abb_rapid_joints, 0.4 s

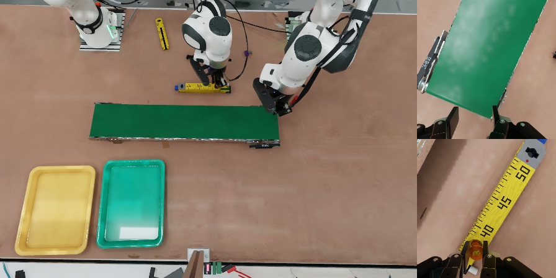R joints 80 34 -18 -106 14 137 115, 275 55 58, -1 -1 -100, -86 -50 1, 21. L joints -46 2 17 -134 -1 136 37, 440 274 163, 0 0 -100, -91 -41 0, 49. Camera 865 19 1036, -32 1 -95, -1 100 1
T_ROB_R: MoveAbsJ [80.4,34.1,-17.6,-105.5,13.9,137.3,115.3], vmax, fine, tool0;
T_ROB_R: g_MoveTo 21.1;
T_ROB_L: MoveAbsJ [-46.1,1.8,16.9,-134.0,-1.1,136.1,36.9], vmax, fine, tool0;
T_ROB_L: g_MoveTo 49.2;

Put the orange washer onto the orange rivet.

T_ROB_R: MoveAbsJ [79.9,35.0,-17.3,-106.0,14.8,139.6,114.2], vmax, fine, tool0;
T_ROB_R: g_MoveTo 0.0;
T_ROB_L: g_MoveTo 49.4;
